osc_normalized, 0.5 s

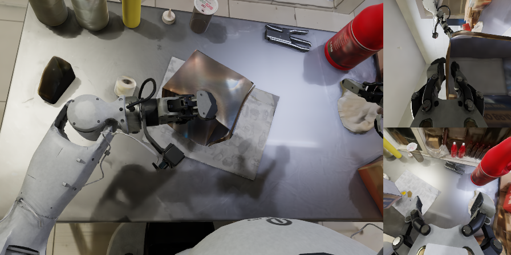R 456 -346 279, 79 22 -58, 25 -97 -3, 120. L 358 44 279, 9 -99 9, 0 -9 -100, 12. Camera 150 207 867, 26 -19 -94, -3 -98 19

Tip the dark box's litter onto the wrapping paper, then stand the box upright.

[0.000, 0.000, 0.000, 0.000, 0.000, 0.000, -1.00, 0.054, 0.366, 0.108, 0.119, 0.396, 0.179, 0.91]
